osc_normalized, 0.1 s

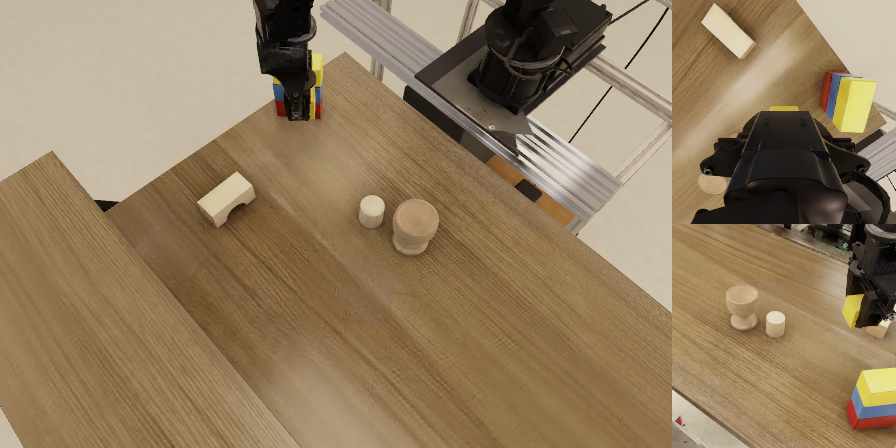R 279 -103 118, 0 -2 -100, -69 -73 2, 28. Camera 510 198 546, -32 -33 -89, -73 68 0

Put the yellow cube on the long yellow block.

[-0.044, -0.064, 0.010, -0.002, 0.003, -0.004, 1.00]
